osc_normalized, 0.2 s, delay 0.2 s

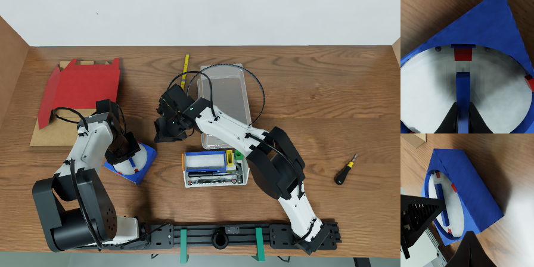R 302 211 88, -19 70 -68, 22 -65 -73, 0. L 255 311 60, -2 1 -100, 51 -86 -2, 9. Camera 32 53 820, 37 2 -93, 0 -100 -2

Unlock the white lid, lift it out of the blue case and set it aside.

[0.000, 0.000, 0.000, 0.008, -0.004, 0.006, 1.00, 0.000, 0.000, 0.000, 0.000, 0.000, 0.000, 1.00]
